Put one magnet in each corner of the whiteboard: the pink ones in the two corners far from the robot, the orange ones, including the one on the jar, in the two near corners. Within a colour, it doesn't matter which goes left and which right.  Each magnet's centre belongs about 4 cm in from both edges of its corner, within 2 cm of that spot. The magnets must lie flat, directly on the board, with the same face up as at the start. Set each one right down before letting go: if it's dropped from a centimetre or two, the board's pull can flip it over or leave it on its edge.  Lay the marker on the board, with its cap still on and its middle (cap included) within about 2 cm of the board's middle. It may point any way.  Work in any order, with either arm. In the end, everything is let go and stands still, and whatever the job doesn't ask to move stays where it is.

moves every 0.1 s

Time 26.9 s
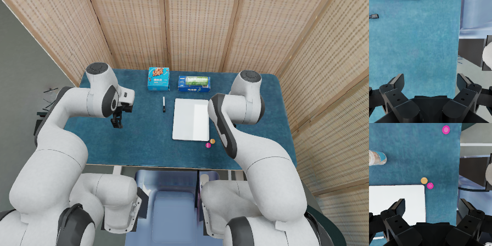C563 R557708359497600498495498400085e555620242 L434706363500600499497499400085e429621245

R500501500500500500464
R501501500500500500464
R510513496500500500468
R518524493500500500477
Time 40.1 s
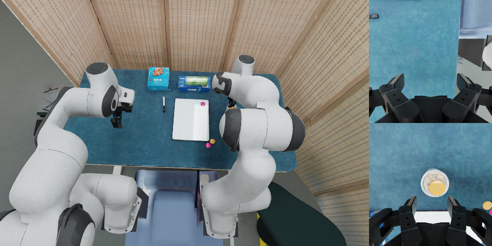C563 R573740412500600500495500400049e558619309 L434706363500600499497499400085e429621245

R506498495
R506499495
R506500495
R506500495
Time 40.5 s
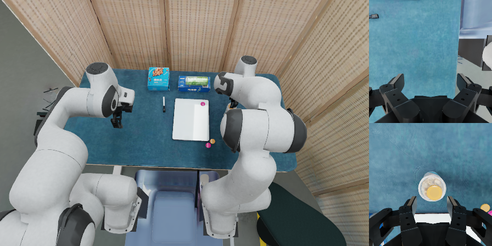C563 R575740411500600500495500400049e558619309 L434706363500600499497499400085e429621245

R506499495
R504499496
R502499498
hold
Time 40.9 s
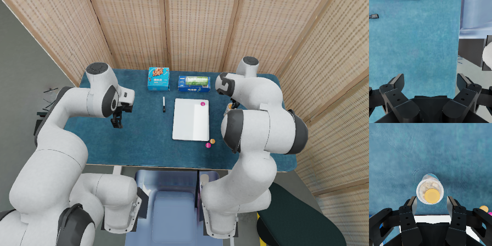C563 R577740410500600500495500400049e559619308 L434706363500600499497499400085e429621245

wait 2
R499507499
R500515499
R500517500
R500513502
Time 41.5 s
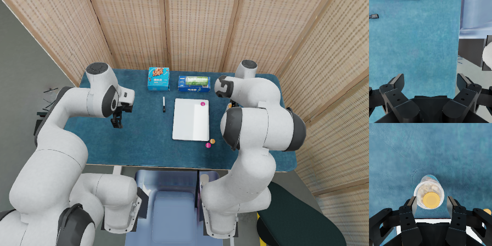C563 R577745409500600500495500400049e559620310 L434706363500600499497499400085e429621245

R499505501
R499503501
R499503500500500500460
R499503500500500500460
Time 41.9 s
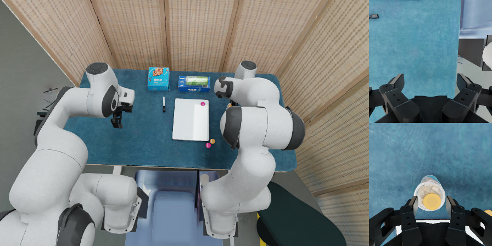C563 R577746409500600500495500400041e559620311 L434706363500600499497499400085e429621245

R499501500500500500460
R500500501500501500463
R500496501500501500472
R500491500500500500472
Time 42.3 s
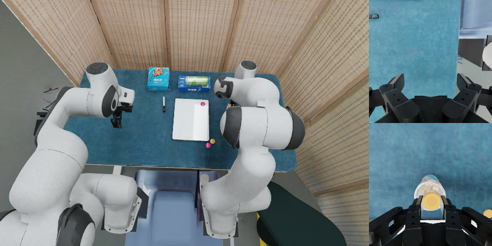C563 R577746410500600500495500400027e558620311 L434706363500600499497499400085e429621245

R500482499500500500472
R500477499
R500485499
R500496499
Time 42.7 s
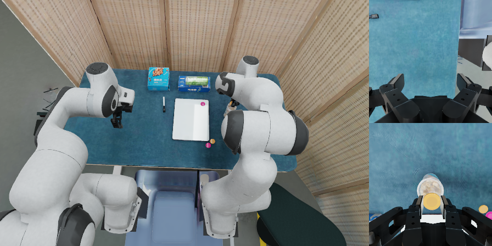C563 R577739410500600500495500400027e559618307 L434706363500600499497499400085e429621245

R500503499
hold
hold
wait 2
R495500498
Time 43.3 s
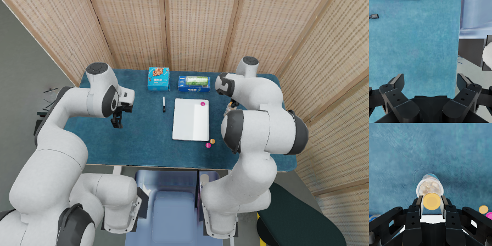C563 R577739410500600500495500400027e558618307 L434706363500600499497499400085e429621245

R491500496
R479502490
R471503485
R466506483
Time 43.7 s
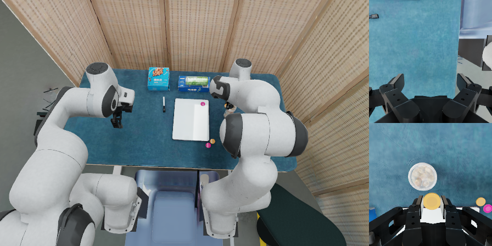C563 R569740406500600500495500400027e557617305 L434706363500600499497499400085e429621245

R468508485
R471510486
R470511486
R469511485
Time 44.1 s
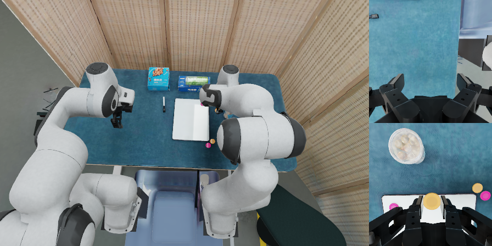C563 R556744401500600500495500400027e555617302 L434706363500600499497499400085e429621245

R470511485
R471511486
R470511486
R470511486
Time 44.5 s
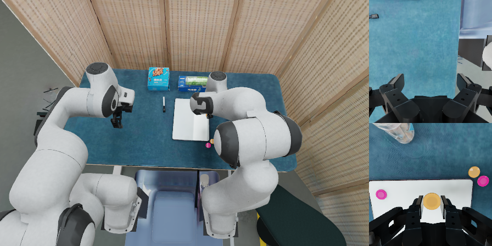C563 R543749395500600500495500400027e553616301 L434706363500600499497499400085e429621245

R470512485
R470512486
R470512486
R470512487
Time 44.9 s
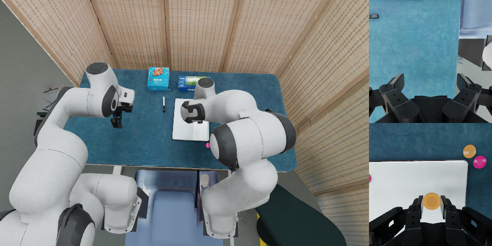C563 R528754389500600500495500400027e549617302 L434706363500600499497499400085e429621245

R471512487
R470513487
R470513486
R470513486
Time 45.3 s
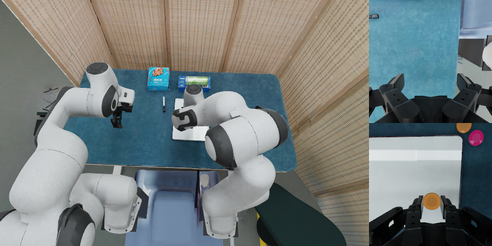C563 R515759383500600500495500400027e546618304 L434706363500600499497499400085e429621245

R470513487
R474513489
R478514491
R484513494
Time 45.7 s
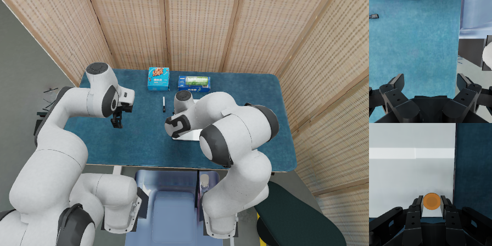C563 R505764379500600500495500400027e542619307 L434706363500600499497499400085e429621245

R486512495
R490511496
R493511497
R495510498
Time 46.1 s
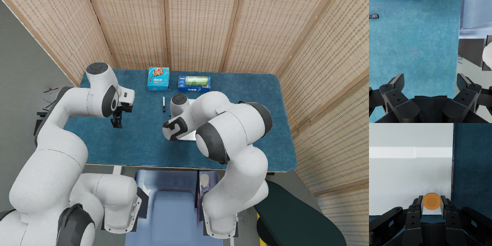C563 R501768377500600500495500400027e540621310 L434706363500600499497499400085e429621245

R496509499
R497507500
R498507500
R498508500
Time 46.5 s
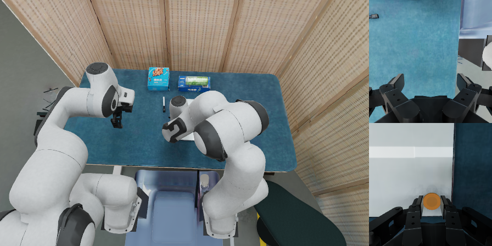C563 R500771377500600500495500400027e538623312 L434706363500600499497499400085e429621245

R499508500
R499507501
R500506501
R500504501
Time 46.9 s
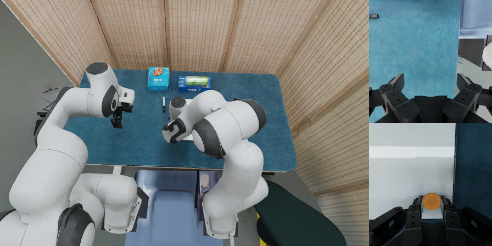C563 R500774377500600500495500400027e538624314 L434706363500600499497499400085e429621245

R500503500
R500502500500500500522
R500502500500500500522
R500502500500500500522
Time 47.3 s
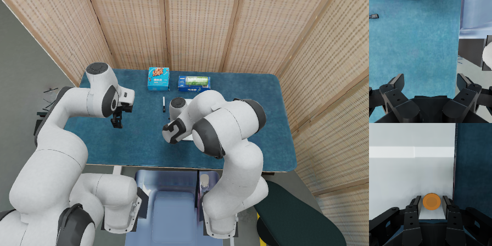C563 R500774377500600500495500400035e537624314 L434706363500600499497499400085e429621245

R500501501500500500514
R500500501500500500506
hold
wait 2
R501492499500495500500
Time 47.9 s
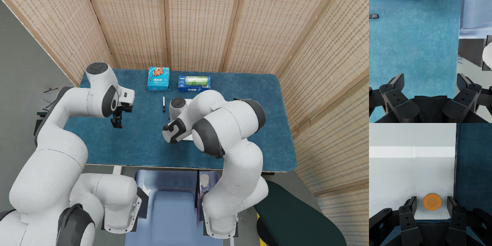C563 R500774377500600500496500400049e538623314 L434706363500600499497499400085e429621245

R502485499500490500500
R514478494500486500500
R524478490499482500500
R532488486499481501500
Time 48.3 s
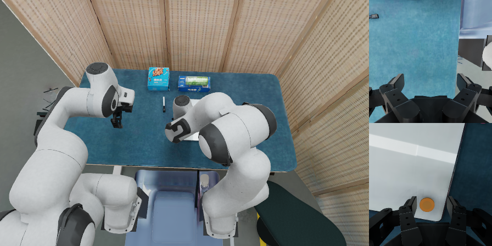C563 R507767375501600500519500402049e542619307 L434706363500600499497499400085e429621245

R532495487500482501500
R533502486500482501500
R533502486500481501500
R533501487500481501500
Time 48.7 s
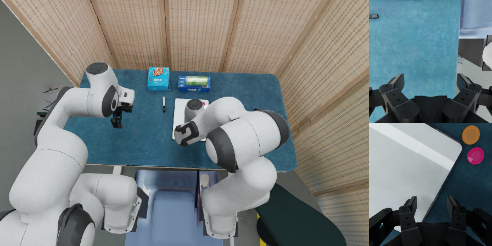C563 R520767369500600499546499411049e547617301 L434706363500600499497499400085e429621245

R532502487501482501500
R530502488501482500500
R527502489500481500500
R522501492500481500500
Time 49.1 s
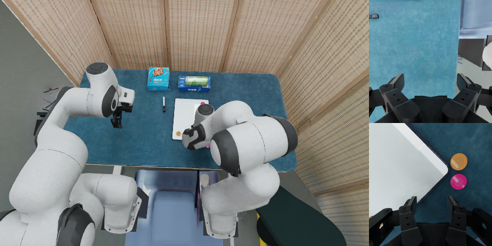C563 R532768364500600499569499428049e550615298 L434706363500600499497499400085e429621245

R520501493500482501500
R516501494501482501500
R514500494500481500500
R511500495500481500500
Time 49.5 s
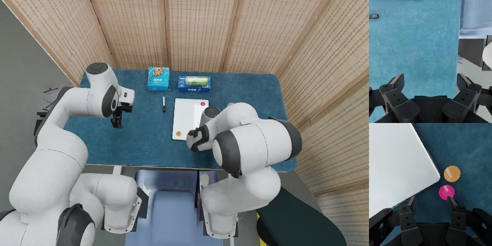C563 R537769362500600500585500447049e551615296 L434706363500600499497499400085e429621245

R510500496500482500500
R509500497501485500500
R508500497501488500500
R508499497500494500500
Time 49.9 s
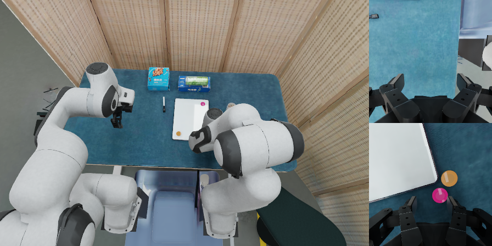C563 R540769360500600500595499468049e552615296 L434706363500600499497499400085e429621245

R508499498
R507499497
R507500496
R505500497
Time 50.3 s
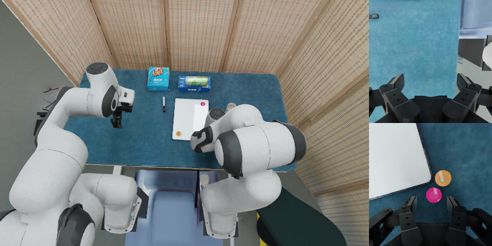C563 R543769359501600499595499469049e553615295 L434706363500600499497499400085e429621245

R502499500
R500499500
hold
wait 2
R501507500
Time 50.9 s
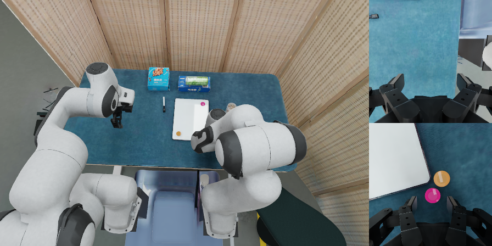C563 R544769359500600499595499469049e553615295 L434706363500600499497499400085e429621245

R502514501
R502516502
R501512502
R500506502
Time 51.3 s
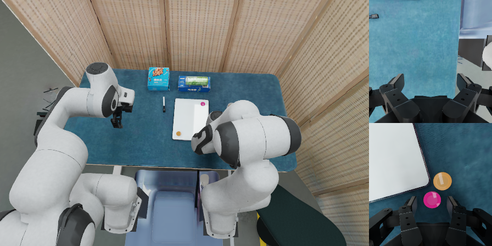C563 R544774359500600499595500469049e552616302 L434706363500600499497499400085e429621245

R500505501
R501504501500500500460
R501502501500500500460
R501501501500500500460
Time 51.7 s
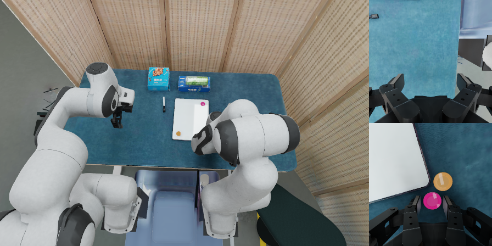C563 R544775359500600499595500469033e552617303 L434706363500600499497499400085e429621245

R501501501500500500463
R501496501500500500472
R500492501500500500472
R500482500500500500472
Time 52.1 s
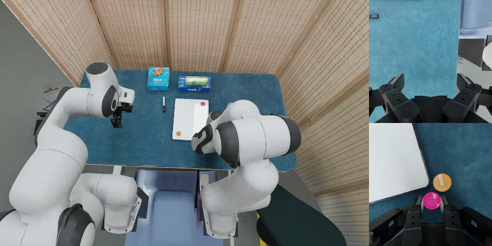C563 R544773360500600500595500469027e552616301 L434706363500600499497499400085e429621245

R499477499
R500484498
R500496498
R500503498
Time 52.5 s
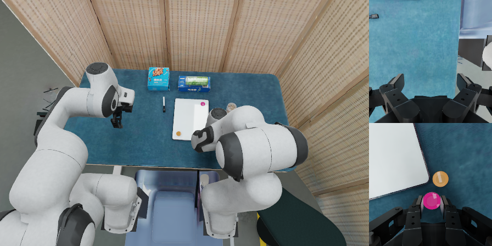C563 R544768359500600499595500469027e553614293 L434706363500600499497499400085e429621245

hold
hold
hold
R494499509
R488499518
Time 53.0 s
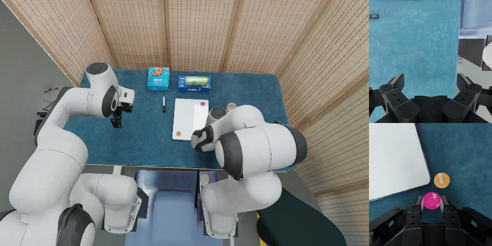C563 R543768361500600500595500469027e553615295 L434706363500600499497499400085e429621245

R482499528
R481501530
R481500531
R481500530
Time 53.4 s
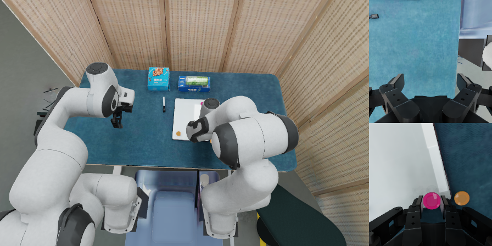C563 R536767374500600500595500469027e551617303 L434706363500600499497499400085e429621245

R481499530
R481500530
R482500531
R481500531
